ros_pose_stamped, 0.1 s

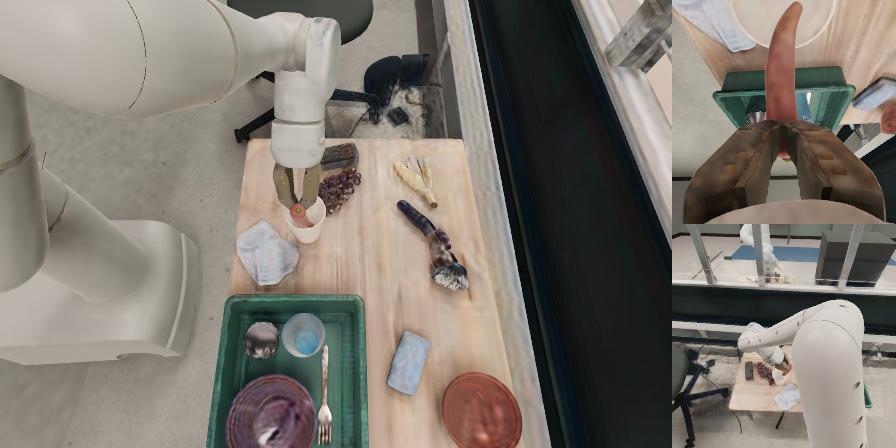R 494 -25 205, -8 -59 -80, 99 -14 1, 27. Camera 535 -361 792, 4 45 -89, 100 -7 1
pose: {position: {x: 0.4943, y: -0.0246, z: 0.2051}, orientation: {x: 0.718, y: 0.622, z: -0.234, w: 0.208}}
gripper: {position: 0.0272}

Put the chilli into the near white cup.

pose: {position: {x: 0.4956, y: -0.0104, z: 0.1650}, orientation: {x: 0.714, y: 0.624, z: -0.237, w: 0.210}}
gripper: {position: 0.0000}
